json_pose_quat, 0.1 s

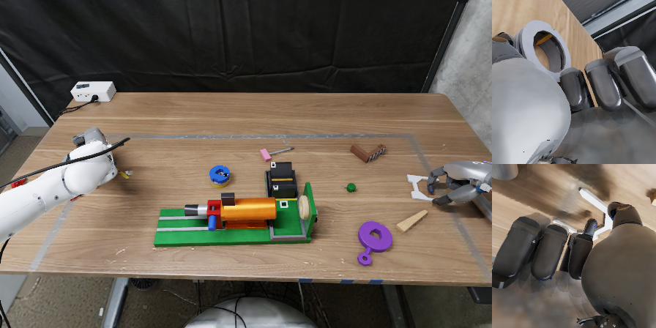R 511 -478 19, 3 13 -99, -99 16 0, 23, tips -55 -149 226, -53 -180 226, -27 -140 130, -8 -146 122, 9 -152 116. L 619 538 31, -6 94 -34, 100 6 1, 72, tips -69 131 219, -73 220 218, -28 152 127, -8 158 118, 9 162 111. Camera 64 4 642, 67 3 -74, 2 -100 -2
{"right": {"position": [0.511, -0.478, 0.019], "rotation": [0.053, -0.645, 0.761, 0.042], "gripper": 0.023, "thumb": [-0.055, -0.149, 0.226], "index": [-0.053, -0.180, 0.226], "middle": [-0.027, -0.140, 0.130], "ring": [-0.008, -0.146, 0.122], "little": [0.009, -0.152, 0.116]}, "left": {"position": [0.619, 0.538, 0.031], "rotation": [0.418, -0.559, -0.597, -0.397], "gripper": 0.072, "thumb": [-0.069, 0.131, 0.219], "index": [-0.073, 0.220, 0.218], "middle": [-0.028, 0.152, 0.127], "ring": [-0.008, 0.158, 0.118], "little": [0.009, 0.162, 0.111]}}

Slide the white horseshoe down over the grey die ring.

{"right": {"position": [0.511, -0.475, 0.014], "rotation": [0.055, -0.645, 0.761, 0.046], "gripper": 0.022}, "left": {"rotation": [0.417, -0.559, -0.597, -0.396], "gripper": 0.065, "ring": [-0.009, 0.158, 0.118]}}
